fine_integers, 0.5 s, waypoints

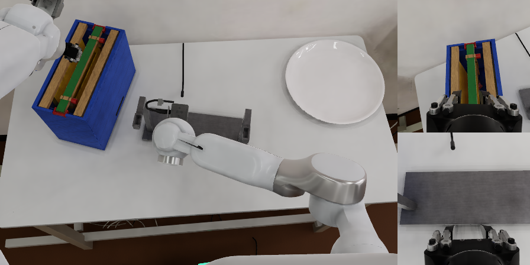R 536 62 14, 31 -4 -95, -15 -99 -1, 51. L 674 331 295, 45 3 -89, -31 -93 -19, 36. Camera 108 26 1081, 40 -1 -91, -2 -100 0
53626,6217,1358,30790,-2363,5020,5060,67447,33087,29545,-29020,5299,-6837,3637

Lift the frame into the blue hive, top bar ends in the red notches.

56798,3076,1628,30482,-2802,5277,5038,67446,33086,29544,-29031,5317,-6813,3606
